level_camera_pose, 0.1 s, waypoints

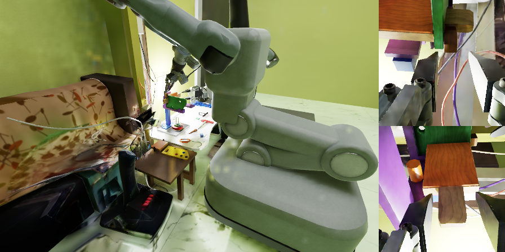R -42 353 1096, -88 -1 -48, 1 -100 -1, 38. L -123 286 987, -39 85 34, -53 9 -84, 26. Camera 567, 0 46 89, 100 1 0
R490588524412499452501400499038 L469571497461585534447509416026

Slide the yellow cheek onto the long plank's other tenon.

R490588524412499452502400499039 L472576487466590527449507414078
